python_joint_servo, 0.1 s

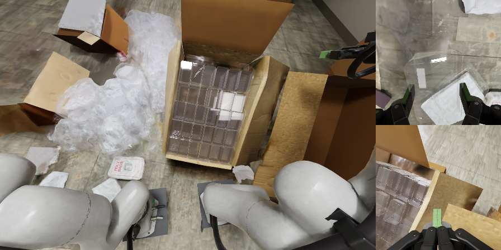R joints -7 -12 -42 -95 37 109 -66, 467 -600 809, 74 17 -65, 22 -98 0, 0. L joints 52 19 33 -141 -31 158 30, 19 713 231, 3 7 -100, 99 -12 2, 73. Camera 74 -2 1110, 42 -10 -90, -12 -99 6
right.servo_j([-0.125, -0.204, -0.729, -1.658, 0.653, 1.896, -1.153])
right.gripper.move(0.000)
left.servo_j([0.903, 0.329, 0.571, -2.454, -0.539, 2.756, 0.524])
left.gripper.move(0.073)

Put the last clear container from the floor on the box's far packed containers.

left.servo_j([0.681, 0.060, 0.683, -2.636, -0.219, 2.790, 0.250])
left.gripper.move(0.033)
